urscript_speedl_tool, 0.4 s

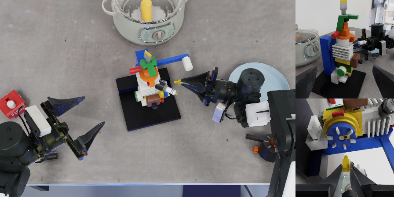R 109 780 403, -96 6 26, -1 -98 21, 9. L -136 657 259, 78 13 62, 62 -1 -78, 80. Camera 878, 0 91 41, 100 0 0

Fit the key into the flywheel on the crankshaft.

speedl(in_tool([0.021, -0.004, 0.029, -0.02, 0.22, -0.45]), a=5) # right
rq_move(255) # right
speedl(in_tool([0.000, 0.000, 0.000, 0.00, 0.00, 0.00]), a=5) # left
rq_move(25) # left
